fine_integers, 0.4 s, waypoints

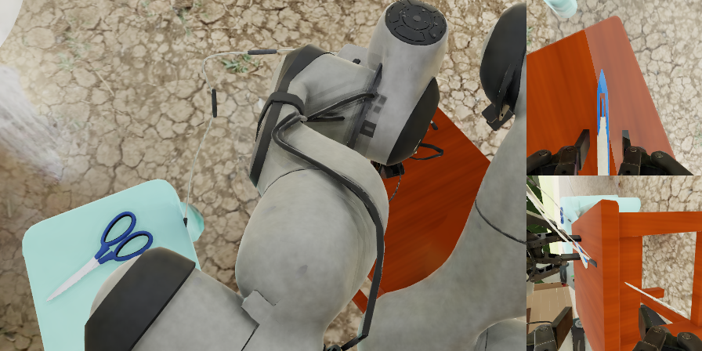R 326 -471 344, -27 86 -44, 12 -42 -90, 72. L 334 -279 342, 0 2 -100, 100 -9 -1, 38. Camera -53 36 1432, 35 -13 -93, -35 -94 0
32558,-47142,34368,-20062,-2985,1981,7185,33416,-27908,34204,-23046,-21087,-166,3806

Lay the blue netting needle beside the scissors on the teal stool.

32540,-47150,34456,-20057,-3011,1961,7153,33416,-27908,34204,-23174,-21103,-124,0
